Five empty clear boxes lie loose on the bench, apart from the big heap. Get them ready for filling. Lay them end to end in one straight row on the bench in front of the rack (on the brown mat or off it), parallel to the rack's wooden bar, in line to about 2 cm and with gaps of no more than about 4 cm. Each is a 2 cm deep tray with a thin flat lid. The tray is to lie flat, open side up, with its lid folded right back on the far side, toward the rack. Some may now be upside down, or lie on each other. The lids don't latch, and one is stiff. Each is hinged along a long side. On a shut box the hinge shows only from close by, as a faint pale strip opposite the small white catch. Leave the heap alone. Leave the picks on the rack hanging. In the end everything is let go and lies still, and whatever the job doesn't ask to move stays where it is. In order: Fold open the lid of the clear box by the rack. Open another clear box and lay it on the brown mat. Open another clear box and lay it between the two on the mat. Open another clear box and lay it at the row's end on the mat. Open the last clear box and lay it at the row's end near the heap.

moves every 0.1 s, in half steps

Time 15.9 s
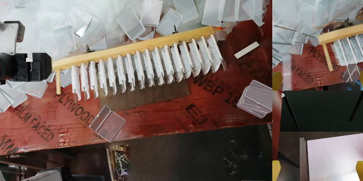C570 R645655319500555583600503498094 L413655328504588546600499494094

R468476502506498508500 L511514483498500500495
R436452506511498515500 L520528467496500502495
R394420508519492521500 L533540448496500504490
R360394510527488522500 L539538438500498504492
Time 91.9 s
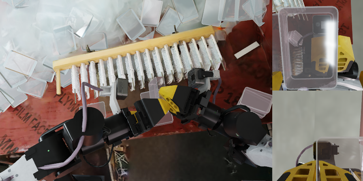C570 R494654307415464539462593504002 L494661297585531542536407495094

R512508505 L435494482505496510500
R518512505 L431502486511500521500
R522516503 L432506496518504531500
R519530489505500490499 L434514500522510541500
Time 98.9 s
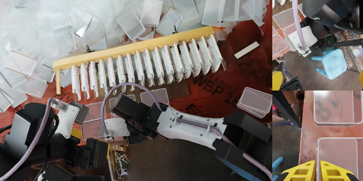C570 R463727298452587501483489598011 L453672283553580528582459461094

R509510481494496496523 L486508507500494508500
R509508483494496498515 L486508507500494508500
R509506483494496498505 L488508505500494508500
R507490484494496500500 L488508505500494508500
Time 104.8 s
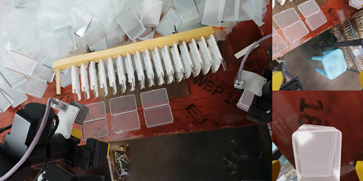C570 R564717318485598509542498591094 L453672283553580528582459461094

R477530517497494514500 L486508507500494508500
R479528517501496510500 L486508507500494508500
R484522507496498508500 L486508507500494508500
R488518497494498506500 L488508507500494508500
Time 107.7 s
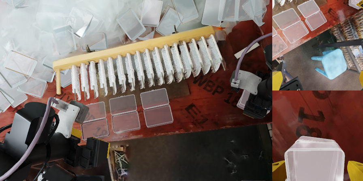C570 R561722320479597508540501592066 L453671284554580527582458462094

R500498502500500500473 L517494523466478496500
R500498502500500498487 L524490527458472492500
R500498502502500500488 L528488530453468489500
R500498502502500500488 L528486528451466487500
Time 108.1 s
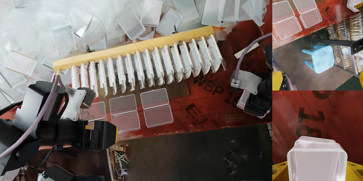C570 R561722320479597508540501592058 L458669288555582517583449477094

R500476508510500499490 L528486528451466487500
R501454512520500501490 L530484528451466487500
R493430512532502504490 L530484528449466487500
R484414507543502510490 L530482528449466487500
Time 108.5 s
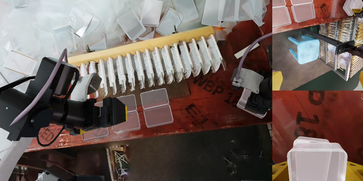C570 R561716322478596518540492591058 L465666293560580502580440506094

R459426482545504523490 L530482530449466487500
R434444462544506536490 L530484532449468487500
R409452447543504550490 L530484532447468489500
R395450448544502562490 L530484534447468489500
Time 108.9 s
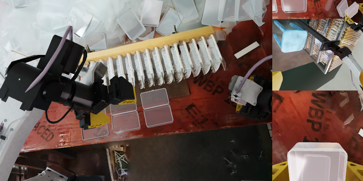C570 R553707319465583543542473586058 L471663298565575492574439528094

R389442450542498570490 L530484536445468489500
R387438450536494574490 L528484536445468489500
R391426454526488579490 L528484538443470489500
R395414458520484579490 L528484538443472489500
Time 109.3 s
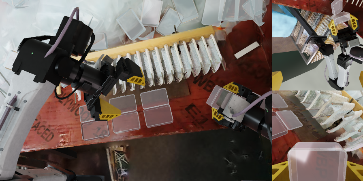C570 R533695314436546562548462579058 L478660304572567483565444552094

R404396463514478575490 L530484540443472489500
R408386467512474571490 L530484540443474489500
R414380475510470568490 L526484537443474491500
R417388481505468560490 L524484537446476493500
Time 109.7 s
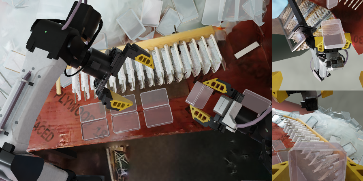C570 R514670309415496552550466580058 L485657311579555474554458573094

R427400488503468550490 L522490531452480495500
R432390494509470548490 L522494529456482494500
R454410497508480536490 L527508515466486498500
R470442498501486522490 L534518502476490501500
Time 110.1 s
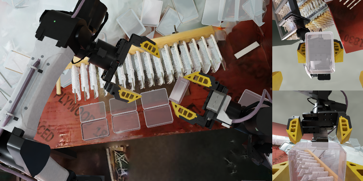C570 R504657308411474537544471585058 L490655316584547472546467582094

R488466501497494512490 L526522495482492503500
R494470502499498510490 L515524483478494507500
R498474502498500508490 L501516486482494509500
R498476502500500508490 L495510488488494507500
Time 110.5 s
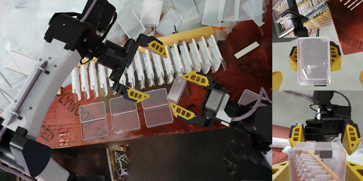C570 R503656307411473536543473586058 L493657316584545470545472585094

R498476502500500508490 L493508490492496506500
R498476502500500506490 L493508490494498504500
R500476502500500506490 L493508488494498504500
R500476502500502506490 L493508488496498504500
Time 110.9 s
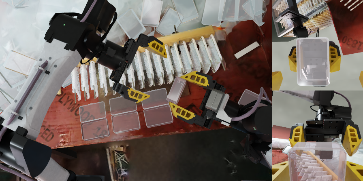C570 R503656307410473535542473587058 L493657316584545470545473585094

R500476504500502506490 L493508488496498504500
R500476504500502506490 L493508490496498504500
R500476504500502506490 L493506488496498504500
R500474504500502506490 L493506488496498504500
R500476504500502506490 L493506488496498504500
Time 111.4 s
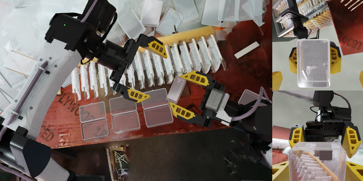C570 R502655307411472535542473587058 L493657316584545470545473585094

R500480502500502506490 L493506490496498504500
R502482502 L493506488496498504500
R502482502 L494504492496498504500
R502484502 L494504492
R502484502 L496504492
R502482502 L496504492
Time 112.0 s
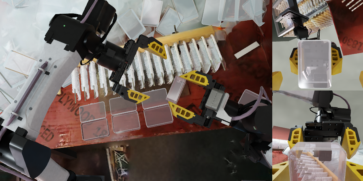C570 R502655307411472535542473587058 L493658315584545470545474586094

R502484502 L496504492
R502482502 L496504492
R502482504 L496504492
R502482502 L496504492
R502482502 L496504492
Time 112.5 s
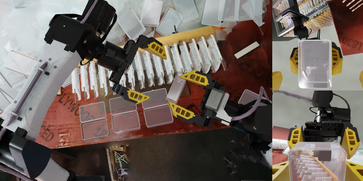C570 R502655307411472535542473587058 L493658315584545470544474586094

R502482502 L496504494
R502484502 L496504496
R502482504 L498506498
R502484504 L498506500
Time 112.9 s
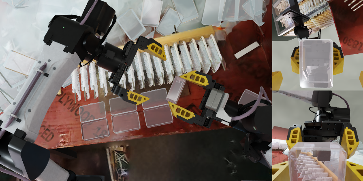C570 R502655307410472534542473587058 L493658314584545470544475586094

R502484504 L498504500
R502484504 L498504500
R502486504 L498504500
R502486504 L508512494500500500500
R502486504 L519520489500502496500
R502486504 L529524482498502494500
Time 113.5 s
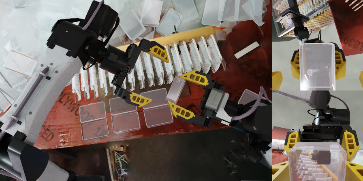C570 R502655307410472534542473587058 L494659314584545470545473585094

R504486504 L531524478494502492500
R504486504 L531518478490500495500
R502486504 L531514480490498499500
R502486504 L527510484490498501500
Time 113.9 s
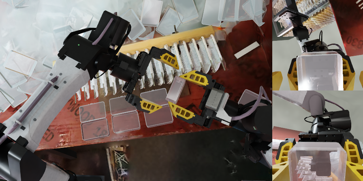C570 R502655307410472534542474587058 L501663310586541469545470584094

R504486504 L523510487490498503500
R504486504 L514508495492498502500
R502486504 L506506500494498502500
R502486504 L500504504
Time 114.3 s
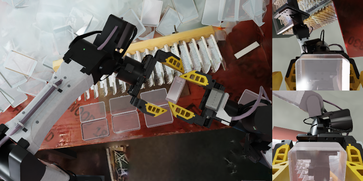C570 R502655307410472534542474587058 L503664309585541468545474586094

R504486504 L500504504
R504486504 L500504504
R504486504 L500504504
R504486504 L500504504
R504486504 L500504504
R502486504 L500504504
R502488504 L500502504
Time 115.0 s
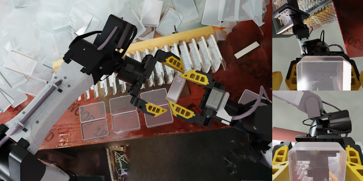C570 R502654307411471535542474587058 L503664309585541468545474586094

R502492502 L500504502
R502494500
R502494500
R502494500
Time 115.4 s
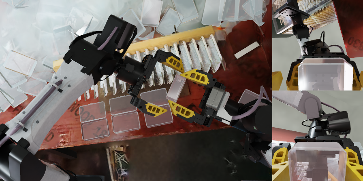C570 R502654308411471535543474586058 L503664309585541468545474586094

R502494500
R502494500
R502496500
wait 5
L500500502500498502460
L500500502500498502460
L500500502500500500478
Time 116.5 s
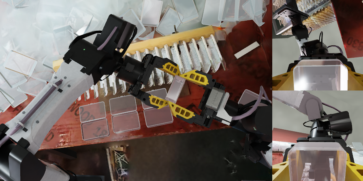C570 R502653307411470535542475587058 L503664309586541469544473586059

R502496504 L500500498498500502492
R502496502 L500500498500500500492
R502498502 L500500498500500500492
R502496502 L500500498498500502487
R502498504
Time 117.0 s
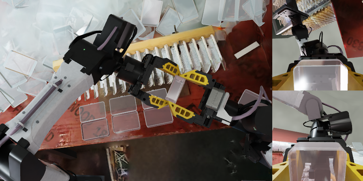C570 R502653307411470535542475587058 L503664309586541469544473586058

R502496504
R502498504
R502498502
R502496502
R502498502
R502498504502502500514
R502498504
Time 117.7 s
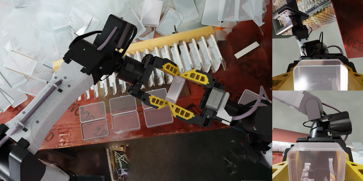C570 R502653307411470535542475587066 L503665309585542469544475586058

R504498502502502500527
R504498500502502500517 L502496502
R508502498502502500514 L502496502
R510506497500500498506 L502496500
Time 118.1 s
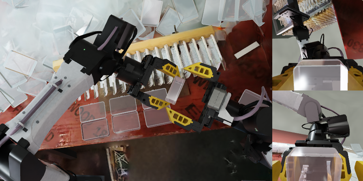C570 R503652307412469535544474586092 L503665309585542469544475586058

R533520488 L502496500
R555534481 L502496500
R570548468494496496500 L500494500504500496490
R570552462490492497500 L500492500506500496490
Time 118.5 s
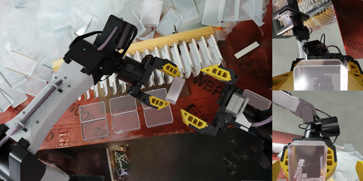C570 R513653305414466539548473584094 L503665309585542469544475586058

R548546467468484508488 L490482499520500493490
R526536472449478519488 L480472495533500490490
R507530484429472528480 L472464498553498487490
R502526492418472535486 L468466502567498484490
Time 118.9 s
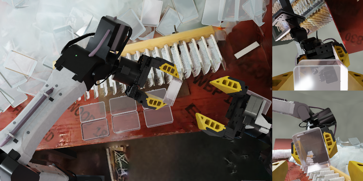C570 R518654301415464539543496590071 L501660309588542476542457580058

R496524498412472541481 L470478508573500488490
R490526501410474543487 L471490514576498490490
R486528503408472543481 L475498521580498491490
R484532507406472541487 L475500523582496493490
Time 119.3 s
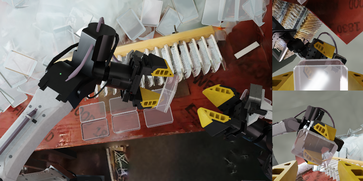C570 R517653300418461541525540588046 L499656310591540492537426557058

R482532507406472543485 L475500525582496493490
R480534505406472543490 L475500525582496495490
R480536507406472543494 L478502527582494497490
R482532507408472543500 L480502531584494497490
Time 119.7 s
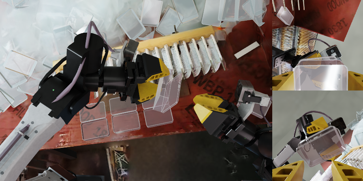C570 R513654300420461546499576565033 L497654313594533509531407521058

R482532507414474541500 L482512533580490501490
R482530505418474541500 L486522535574488504490
R482528505432478532500 L490530531556488507490
R486522505443484527500 L489532527541490510490
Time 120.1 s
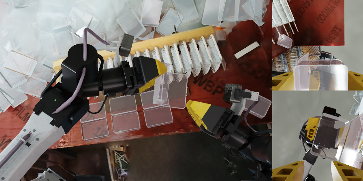C570 R511656299423462551476592532033 L496655318593527523529405491058

R490518505463490516500 L491524517525492509490
R492518504478494507500 L492514508518496505490
R492518504488496499500 L494508504512498503490
R492518502492496496500 L496508502510498503490
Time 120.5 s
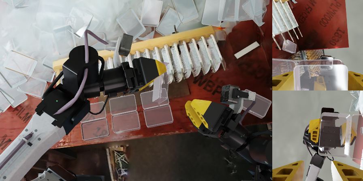C570 R511656300424463553469593521033 L496657320592527527532406486058

R492516500496496496500 L496506502508498502490
R492514498496498496500 L496506502508498502490
R492516500498498494500 L496506500508500502490
R492514498498498494500 L496508500508500502490
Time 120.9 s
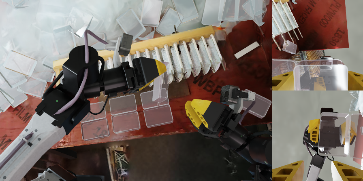C570 R511656300424463554468593520033 L496657320592527527532406485058

R492514498498496494500 L496508500508500502490
R492514498498496494500 L496508500506500502490
R492514498498496494500 L496508500506500502490
R492514498498496494500 L496508500506500502490
R492514498500496494500 L496508500506500502490
R492512498500496494500 L496508500506500502490
R492514498500496494500 L496508500506500502490
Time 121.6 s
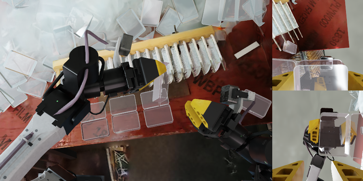C570 R511656300424463554468593520033 L496657320592527527532406484058

R492514496500496494500 L496506500
R490514497500496494500 L496502500
R492514498500496494500 L496498500
R492514498500496494500 L496496500
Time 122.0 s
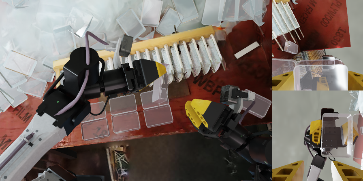C570 R511656300424463554468593520033 L496658320592527527532407483058

R492514498500496494500 L498496500
R492514496500496494500
R490514497500496494500
R492514498500496494500
R492514498500496494500
R492514498500496494500
R492514496500496494500
R492514496500496494500
R492514496500496494500
R474508509498492494500
R457500518498490496500
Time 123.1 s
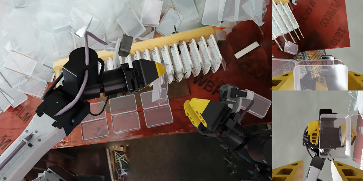C570 R509657302424464554469593519033 L495658319592527527532407482058

R438488530498486498500
R430482532498482498500
R433486528498484498500
R441488519500486498500
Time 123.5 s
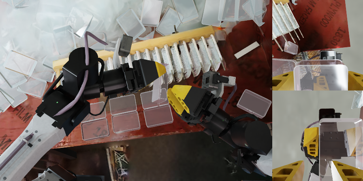C570 R500652308422463551467593517033 L495658320592527527532407482058

R451496515500490496500
R457498512500492494500
R468506504498492494500
R478510499500492494500
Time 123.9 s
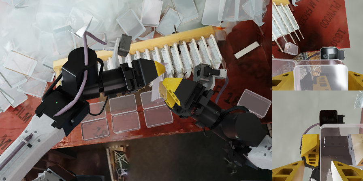C570 R496650311422462550466593517033 L495657320592527529532407482058

R480512495500492494500
R482514495500492494500 L502504498
R482514495500492494494 L502504498
R482514495500492494494 L502504498
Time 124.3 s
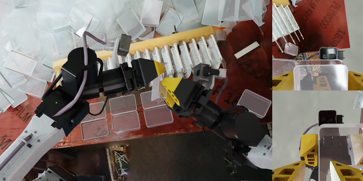C570 R495650311422463550466593516028 L495657320592526529532407482058

R484512493500492494471 L502504498
R486510493500492494474 L502504498
R485508491500492496493 L502506498
R485508491500492496500 L502506498
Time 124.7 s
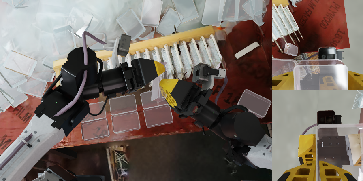C570 R495651311422463550467593517002 L495657320592526529532407482058

R485508491500492496500 L502506498
R485508491500492496500 L502506498
R485508491500492496499 L502506498
R485508491500492496499 L502506498
R485508491500492496499 L502506498
R488508493500492496499 L502504498
R487508491500492496499 L502504498
R489506491500492496499 L504504496
R489506491500492496499 L504504496
R489506491500492498499 L504502496
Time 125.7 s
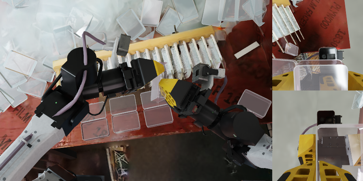C570 R495651311422464551468593516002 L494658320592526529532407482058

R489504491500492498499 L504502496
R489504491500492498499 L504500496
R489504491500492498499 L504500496500502500514
R489504491500492498499 L504500496500502500511
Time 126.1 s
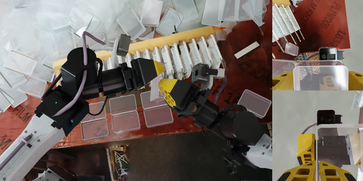C570 R494651311421464549467593516002 L494658320592527529532407482065

R491504490500494498499 L502500496500502500531
L502500496500502500523
L492496494500500500513
R508500508 L482494493
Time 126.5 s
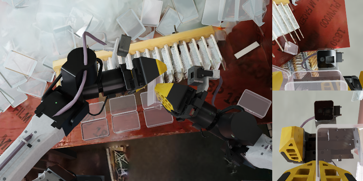C570 R492652309418465545468594514002 L495658319592527527532407483093

R515502511500506500499 L455492483504500506500
R519504511500506500499 L434488474509498510500
R525506509500506500499 L426494466521498519500
R533508508500508500499 L432508462532502530500
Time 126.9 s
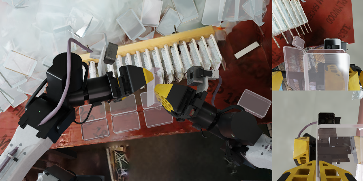C570 R492652308417465544468594514002 L485659314590535527540410484094

R539508488508506492499 L436524462536504540500
R544502463517504483499 L434530468541504544500
R546502435532498468499 L430526474545504548500
R546510419546496457499 L427528478545504550500
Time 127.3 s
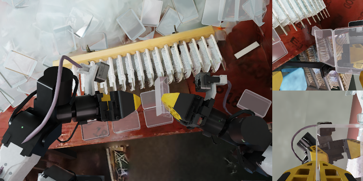C570 R496654301412475540480597516002 L475667304582551526557423473094

R538536422557494447499 L423526480543506552500
R528556428565492440499 L421524482541506554500
R519580445568490434499 L421518484539510554500
R516588457570486434499 L421512486539512554500
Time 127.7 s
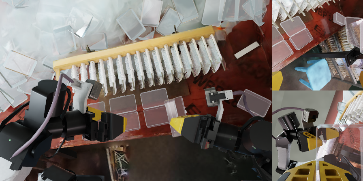C570 R500665290404500528510592537002 L463675297567569527573443463094

R514588469574482434499 L419512491537514554500
R515582479577478438499 L417514491535514556500
R519566487583472443499 L416514495533516556500
R522556495585468447499 L416514495529518556500
